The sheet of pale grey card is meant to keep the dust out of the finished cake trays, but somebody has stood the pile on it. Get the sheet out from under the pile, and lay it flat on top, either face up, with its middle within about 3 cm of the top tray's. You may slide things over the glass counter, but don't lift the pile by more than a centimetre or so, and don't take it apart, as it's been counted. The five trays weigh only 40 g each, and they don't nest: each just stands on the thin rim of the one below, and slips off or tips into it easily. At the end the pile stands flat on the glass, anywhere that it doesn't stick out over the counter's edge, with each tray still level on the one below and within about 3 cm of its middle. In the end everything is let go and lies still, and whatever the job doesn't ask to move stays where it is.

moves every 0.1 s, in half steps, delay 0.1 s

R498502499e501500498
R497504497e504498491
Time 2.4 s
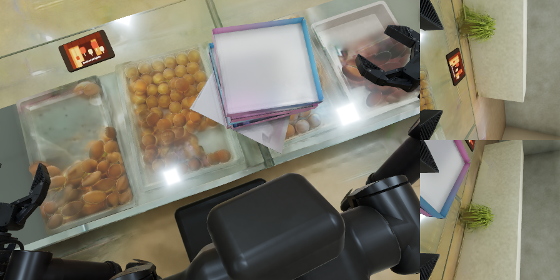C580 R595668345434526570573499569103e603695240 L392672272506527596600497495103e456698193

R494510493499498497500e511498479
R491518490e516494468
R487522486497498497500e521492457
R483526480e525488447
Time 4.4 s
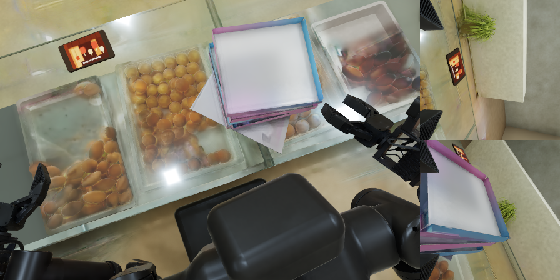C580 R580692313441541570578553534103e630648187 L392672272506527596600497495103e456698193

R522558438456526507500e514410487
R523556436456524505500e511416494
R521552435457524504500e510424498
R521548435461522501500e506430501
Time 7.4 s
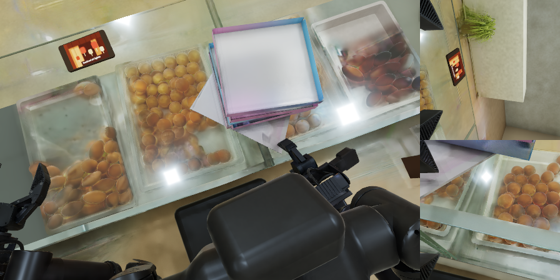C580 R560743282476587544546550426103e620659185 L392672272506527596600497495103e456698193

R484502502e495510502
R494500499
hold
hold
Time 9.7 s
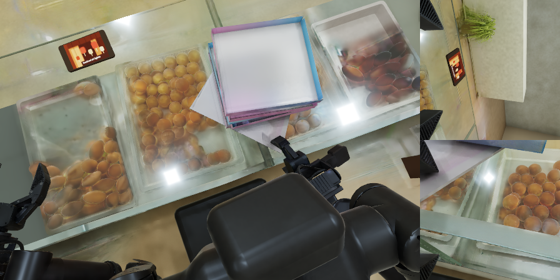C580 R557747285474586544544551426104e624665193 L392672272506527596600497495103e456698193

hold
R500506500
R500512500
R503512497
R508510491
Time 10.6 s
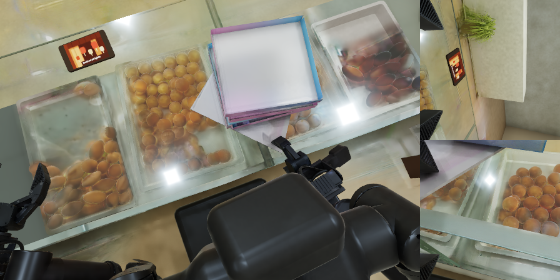C580 R558747285473585545545552428104e626663193 L392672272506527596600497495103e456698193

R526510474495494496500
R527510472495496496500
R525510472496496498500
R525510472496496498500
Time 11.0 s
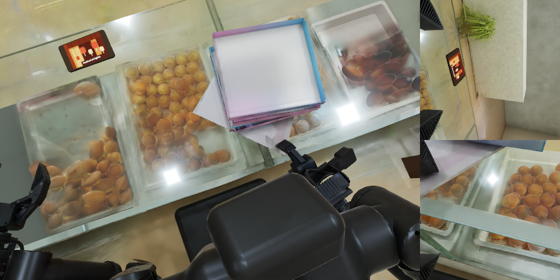C580 R561747282471585544548552429104e630658193 L392672272506527596600497495103e456698193

R526510474497494497500
R526510474497494497500
R526510474494496498500
R527510472494496498500
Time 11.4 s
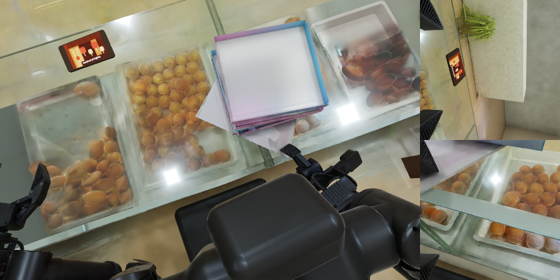C580 R565747279469585543550552431104e634651193 L392672272506527596600497495103e456698193

R527510472497496497500
R526510474497496497500
R518510479
R518510479494496498500
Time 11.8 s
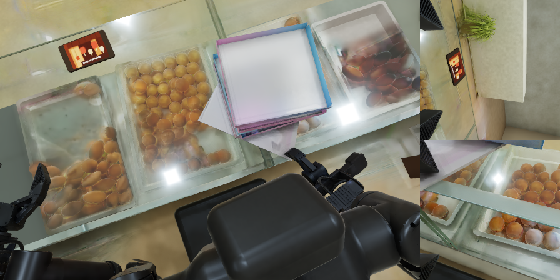C580 R568747277469585542552553433104e636647194 L392672272506527596600497495103e456698193

R520510478496496498500
R520510478
R519510480497498497500
R519510480495496496500
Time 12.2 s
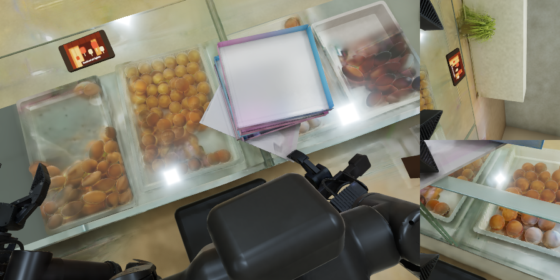C580 R570747275468585542553553434104e638644194 L392672272506527596600497495103e456698193

R519510480495496496500
R517510481
R515510480
R515510480
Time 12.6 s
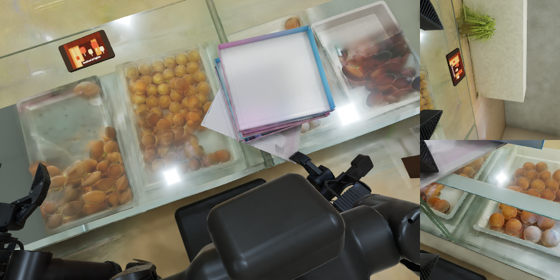C580 R572747274468585541555552435104e639641195 L392672272506527596600497495103e456698193

R517510481496498498500
R517510481e509484508
R516510483
R513510484
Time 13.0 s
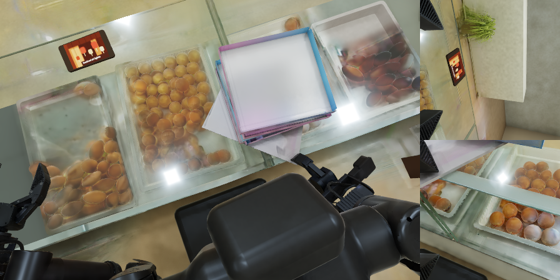C580 R573747272467585541555553435104e640639195 L392672272506527596600497495103e456698193

R513510484496498498500
R516510483
R519510482
R517510481495498496500
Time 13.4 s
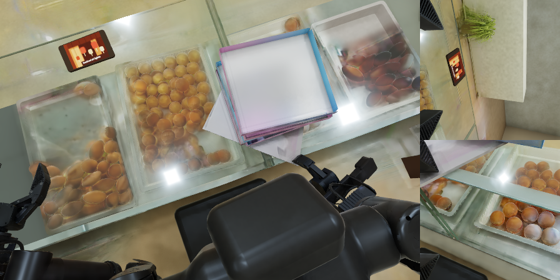C580 R574747271466585540556553436104e641638196 L392672272506527596600497495103e456698193

R516510483495498496500
R513510484
R513510486
R511510485
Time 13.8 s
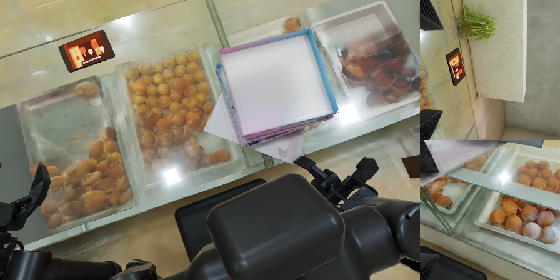C580 R575747271466585540557552436104e641636196 L392672272506527596600497495103e456698193

R510510487
R510510487
R510510487
R510510487
R510510487
R510510487
R511510485
R512510483
R514510478
R517510475
R519510471
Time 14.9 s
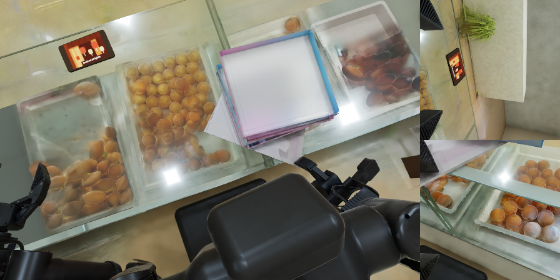C580 R576747270466585540557552437104e642635196 L392672272506527596600497495103e456698193

R519510471
R519510471
R519510471
R518512468
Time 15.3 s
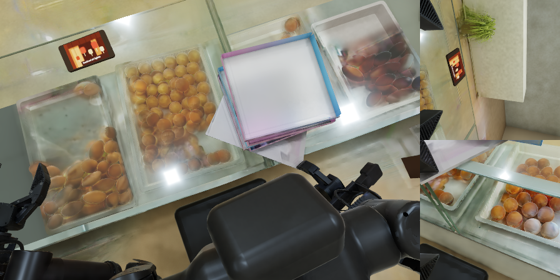C580 R578747267466585540557552436104e641632195 L392672272506527596600497495103e456698193

R518512468
R515502476
R512492483
R506482492
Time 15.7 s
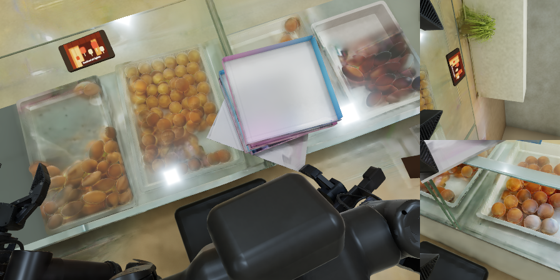C580 R580747264467586539557551436104e641629194 L392672272506527596600497495103e456698193

R499476497
R496480505511498511500
R492486508521498522500
R501496503523498523500
